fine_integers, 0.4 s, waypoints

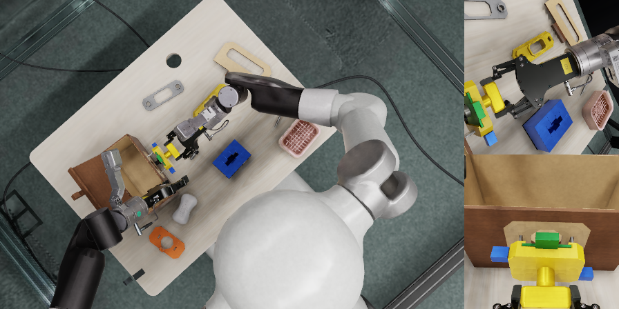R 370 38 81, 6 88 -48, 100 -7 1, 48. L 286 93 203, -4 -67 -74, -39 -67 63, 67. Camera 182 -22 1421, 5 -4 -100, -67 -74 0
37031,3759,8141,-16239,-15312,-9789,4790,28624,9282,20320,23522,-5030,1341,6690

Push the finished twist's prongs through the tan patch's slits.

37061,4138,8134,-16245,-15314,-9781,294,28631,9266,20309,23521,-5032,1329,6794
